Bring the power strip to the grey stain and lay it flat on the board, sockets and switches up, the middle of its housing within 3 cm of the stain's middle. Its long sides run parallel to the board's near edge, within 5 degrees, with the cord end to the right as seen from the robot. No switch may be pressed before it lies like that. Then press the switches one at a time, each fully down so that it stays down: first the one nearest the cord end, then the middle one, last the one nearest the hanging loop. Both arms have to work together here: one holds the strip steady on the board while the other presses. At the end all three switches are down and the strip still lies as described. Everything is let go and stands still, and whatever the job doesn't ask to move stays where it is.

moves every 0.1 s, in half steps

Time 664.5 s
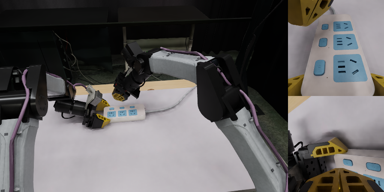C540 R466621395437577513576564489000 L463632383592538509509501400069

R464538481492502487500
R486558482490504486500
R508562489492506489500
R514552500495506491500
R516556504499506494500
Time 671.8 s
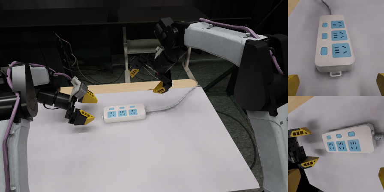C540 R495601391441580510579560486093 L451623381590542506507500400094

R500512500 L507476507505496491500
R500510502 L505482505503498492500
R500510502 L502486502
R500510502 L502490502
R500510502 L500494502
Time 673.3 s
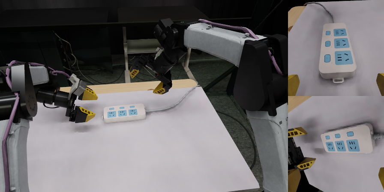C540 R496602391442581510579559485093 L451620382592538508509501400094

L500504500
L500504500
L500504500
L500504500
L500504500
L498504500
hold
hold
L500504500
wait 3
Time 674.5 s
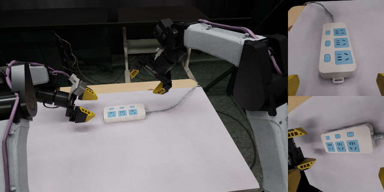C540 R495602391442581510579559485093 L451620381592538508509501400094

done
